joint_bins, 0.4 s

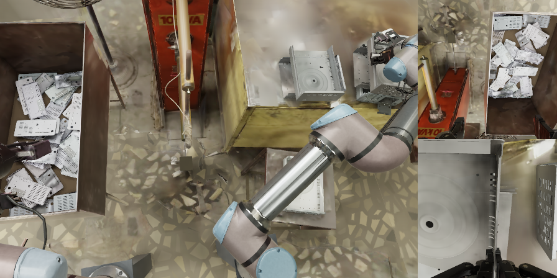R joints 35 -20 30 -114 -78 -37, 701 -918 145, 32 -9 -94, 27 96 0, 4. L joints 71 -127 111 -102 -81 -15, 373 308 538, 48 0 -88, 1 100 1, 88. Camera 145 -9 1165, 29 -13 -95, -16 -98 9

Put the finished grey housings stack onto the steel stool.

127 102 148 134 127 129 0 128 128 128 128 128 128 255
